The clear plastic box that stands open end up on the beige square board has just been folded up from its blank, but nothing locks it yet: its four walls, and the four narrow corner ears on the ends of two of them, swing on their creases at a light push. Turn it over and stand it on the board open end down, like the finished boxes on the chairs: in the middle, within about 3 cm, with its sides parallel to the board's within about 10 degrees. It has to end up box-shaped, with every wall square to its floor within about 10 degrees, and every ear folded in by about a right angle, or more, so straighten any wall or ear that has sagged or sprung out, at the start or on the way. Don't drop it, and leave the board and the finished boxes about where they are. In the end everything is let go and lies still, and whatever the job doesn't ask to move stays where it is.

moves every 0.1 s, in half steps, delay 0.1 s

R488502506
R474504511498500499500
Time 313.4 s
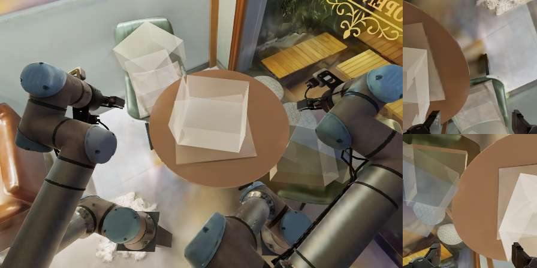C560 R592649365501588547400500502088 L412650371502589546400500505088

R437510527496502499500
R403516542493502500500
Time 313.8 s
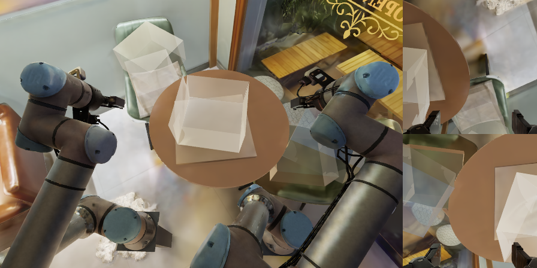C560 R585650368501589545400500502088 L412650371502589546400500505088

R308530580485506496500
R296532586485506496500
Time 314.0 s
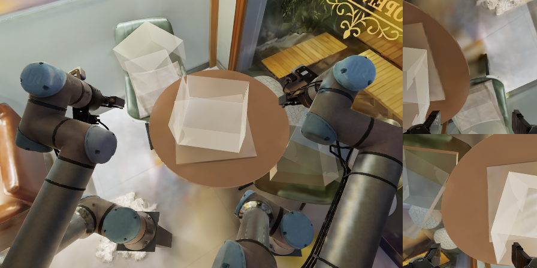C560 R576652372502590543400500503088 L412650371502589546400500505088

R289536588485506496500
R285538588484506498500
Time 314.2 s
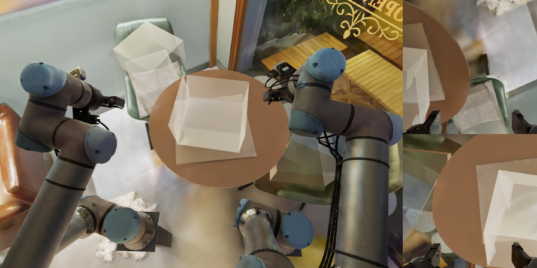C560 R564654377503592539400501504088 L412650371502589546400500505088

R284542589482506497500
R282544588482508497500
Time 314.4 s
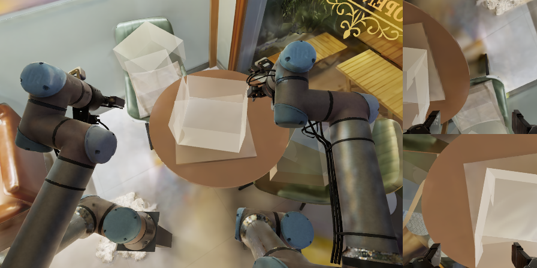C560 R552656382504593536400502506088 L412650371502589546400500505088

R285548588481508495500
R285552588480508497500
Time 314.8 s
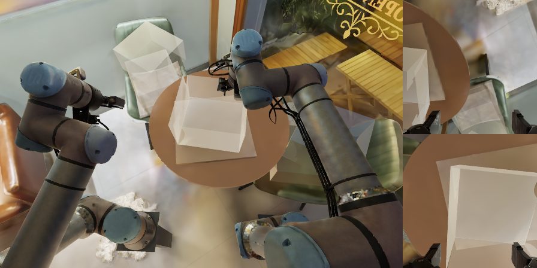C560 R526662393506596528400503509088 L412650371502589546400500505088

R289566583475508496500
R291572582475508496500
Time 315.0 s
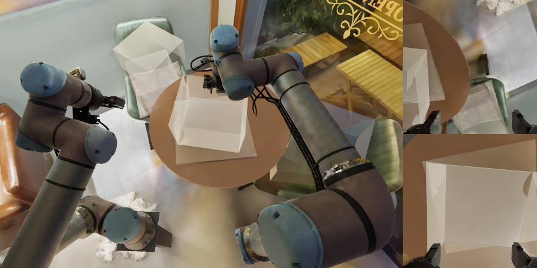C560 R513665399507597524401505510088 L412650371502589546400500505088

R294582582474510495500
R297588582471510495500
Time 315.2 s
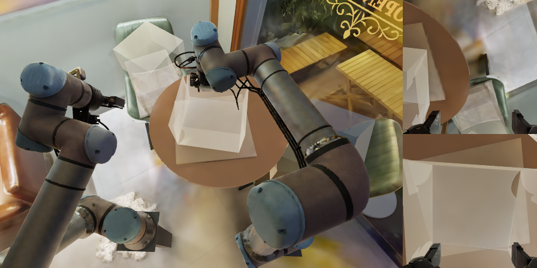C560 R501669404508598519401506511088 L412650371502589546400500505088

R308598577469512494500
R317604572468512496500
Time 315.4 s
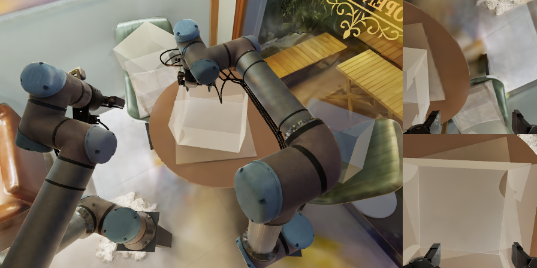C560 R489674409509599513401508513088 L412650371502589546400500505088

R344602560474510495500
R370598549478508496500
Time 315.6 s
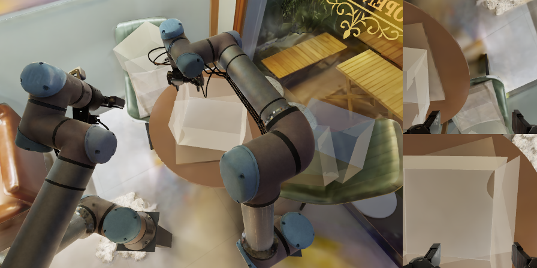C560 R478680414510599506402509515088 L412650371502589546400500505088

R405582536487504498500
R431566525491502498500
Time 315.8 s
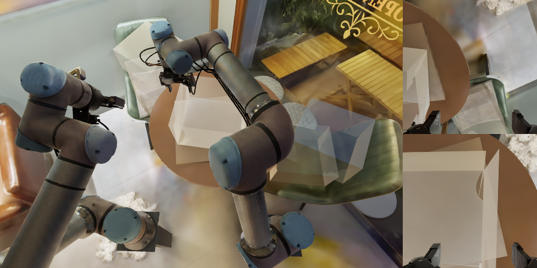C560 R471684416511599502402511516088 L412650371502589546400500505088

R458544516
R476528509
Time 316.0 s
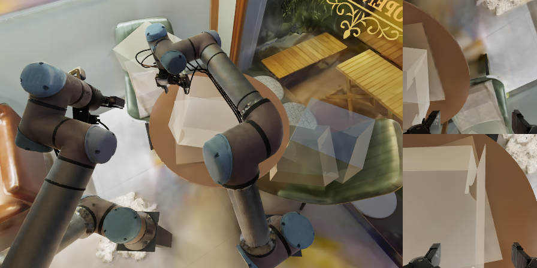C560 R465690419512599499402512517088 L412650371502589546400500505088

R488516503
R494508501
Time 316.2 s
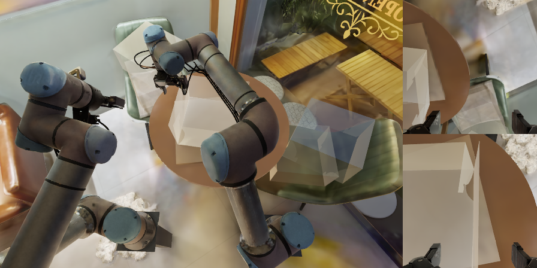C560 R463692419512599498402512517088 L412650371502589546400500505088

R497504500
hold
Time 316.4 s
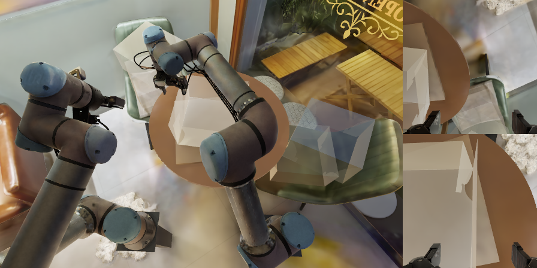C560 R462692419512599498402512516088 L412650371502589546400500505088

hold
hold
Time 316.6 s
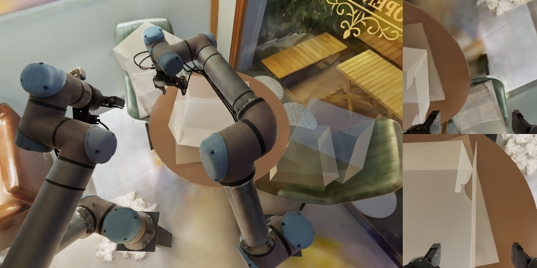C560 R462693419512599498402512516088 L412650371502589546400500505088

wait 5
R501506498500500500460
R503516500500500500460
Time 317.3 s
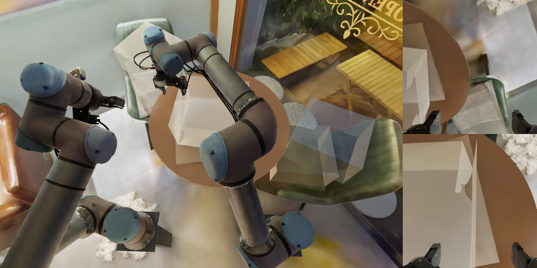C560 R462693419512599498402512516088 L412650371502589546400500505088

R503538500500500500460
R504556501
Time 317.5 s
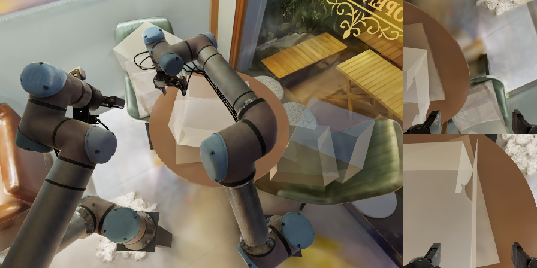C560 R462693419512599498402512516084 L412650371502589546400500505088

R504562501500500500460
R504564501500500500472
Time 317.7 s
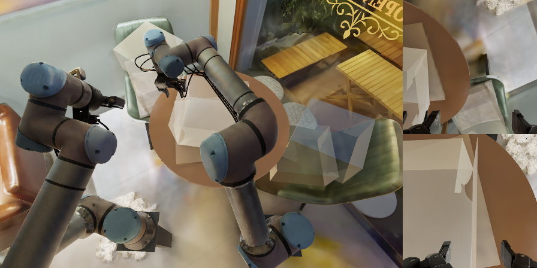C560 R463696419512599498402512516058 L412650371502589546400500505088

R503554502500500500485
R503544502500500500489
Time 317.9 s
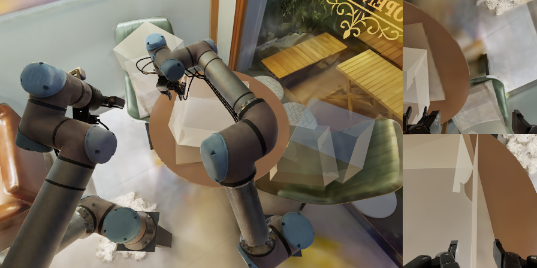C560 R463700419512599497402512516046 L412650371502589546400500505088

R502530501500500500493
R500520503
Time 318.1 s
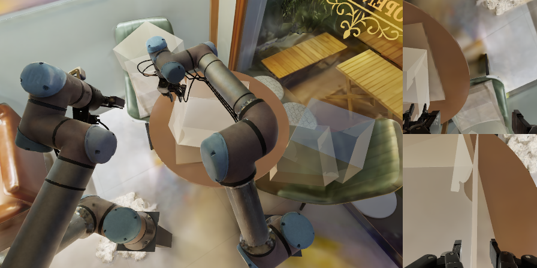C560 R463703419512599498402512516037 L412650371502589546400500505088

R500514503
R499508502
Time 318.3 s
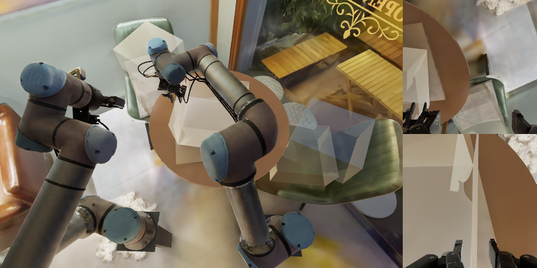C560 R463704419512599498402512516036 L412650371502589546400500505088

R499506502
R499506502
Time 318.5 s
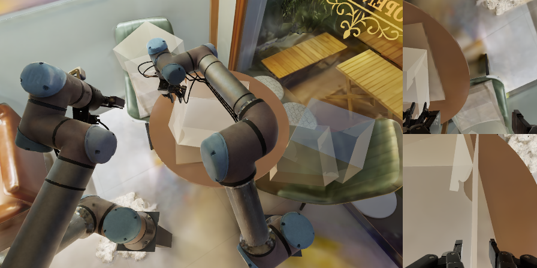C560 R463704419512599498402512516036 L412650371502589546400500505088

R499506502
R500506500
hold
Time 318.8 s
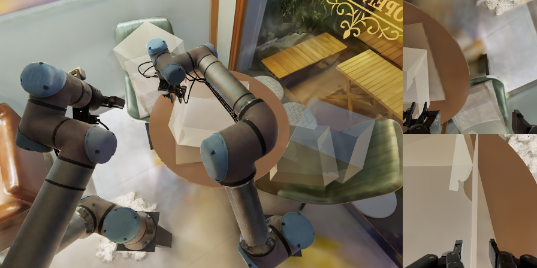C560 R463704419512599498402512516036 L412650371502589546400500505088

hold
hold
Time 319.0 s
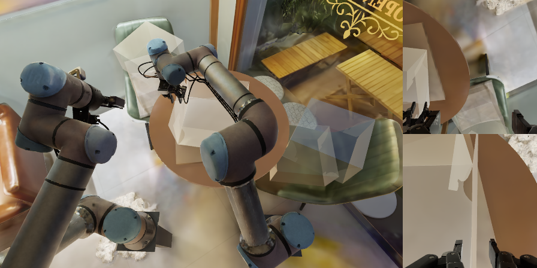C560 R463705419512599498402512516036 L412650371502589546400500505088

hold
R500496500500500500464
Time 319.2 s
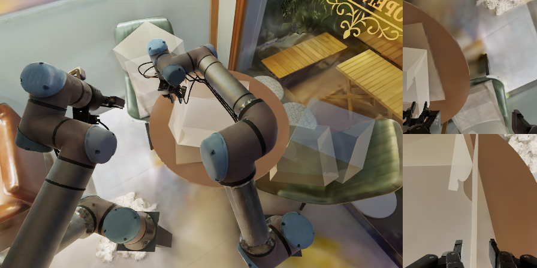C560 R463705419512599497402512516036 L412650371502589546400500505088

R500494500500500500464
R500494500500500500464
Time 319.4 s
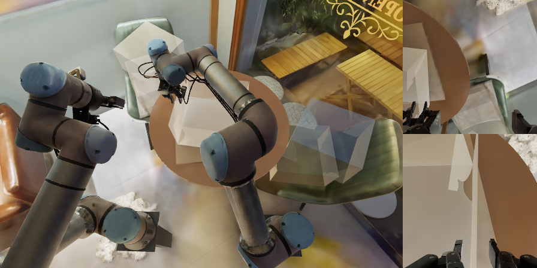C560 R463705419512599497402512516036 L412650371502589546400500505088

R500494500
R499494502500500500472
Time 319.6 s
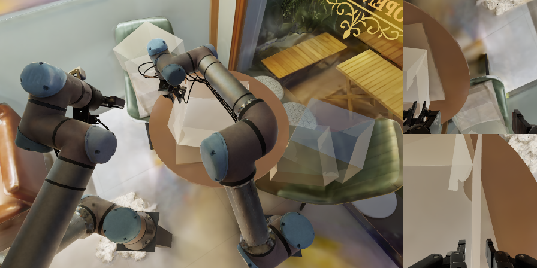C560 R463705419512599497402512516021 L412650371502589546400500505088

R499496502500500500486
R500484500
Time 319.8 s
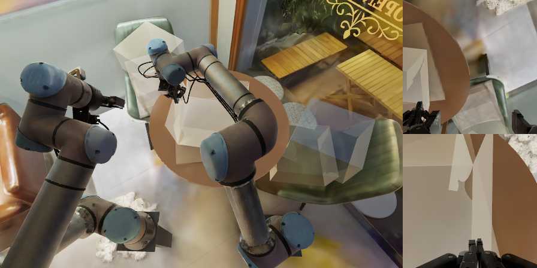C560 R463705419512599497402512516003 L412650371502589546400500505088

R500474500
R503434500502500501500
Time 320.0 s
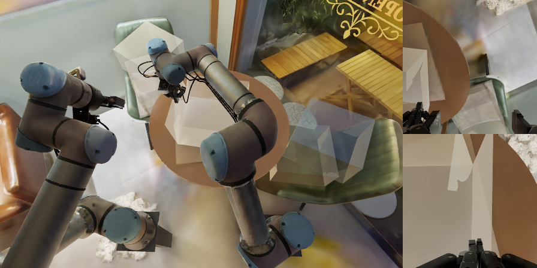C560 R463704419512599497402512516003 L412650371502589546400500505088

R506396499502500504498
R514354498503500510498
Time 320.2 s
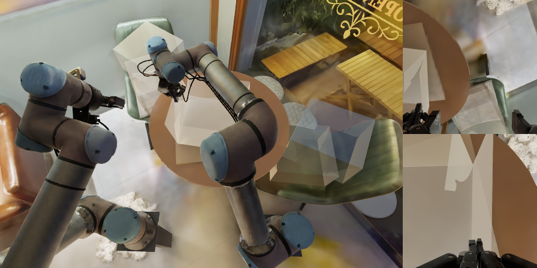C560 R463701419512599497402512516003 L412650371502589546400500505088

R521320496503500515498
R529302495505500524498
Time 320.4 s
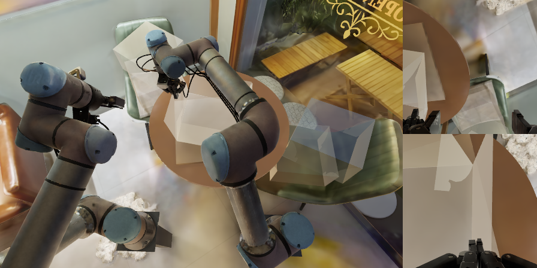C560 R464694419511599498402511516003 L412650371502589546400500505088

R536292492505500529498
R544288491506500535498
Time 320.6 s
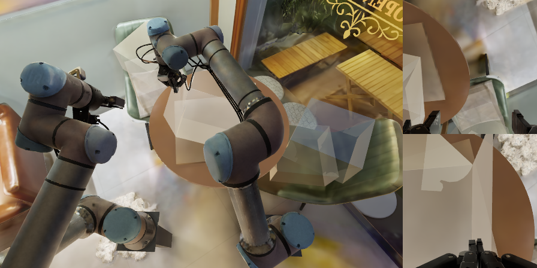C560 R465682419507600498402507517003 L412650371502589546400500505088

R550286490508500539498
R554286488509500544498
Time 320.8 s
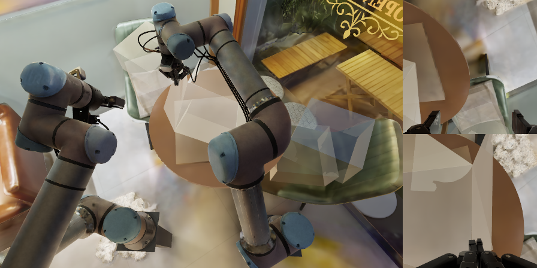C560 R468670419500600499401500517003 L412650371502589546400500505088

R558286486509500547498
R567290485512500557498
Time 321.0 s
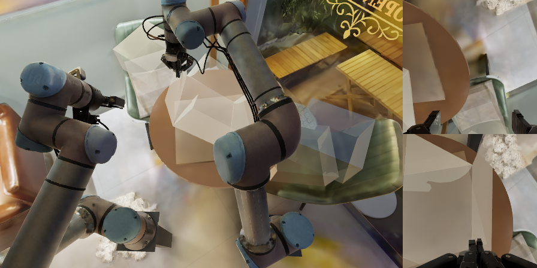C560 R471657418491600501402491517003 L412650371502589546400500505088

R576294483513500565498
R575294477512496570498
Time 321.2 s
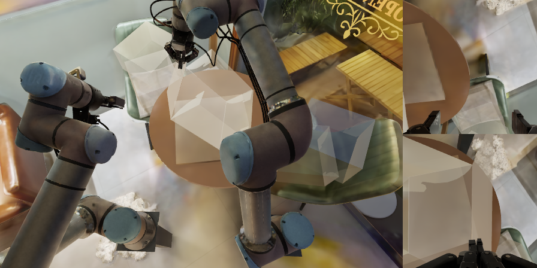C560 R475644418480598503404480517003 L412650371502589546400500505088

R570294471512492570498
R559340459509480570498
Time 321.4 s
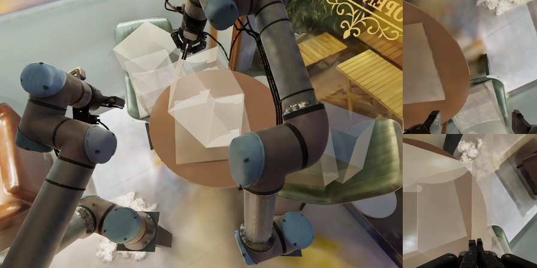C560 R479632417466594505407465516003 L412650371502589546400500505088

R551386446508470572498
R544446443505464569498
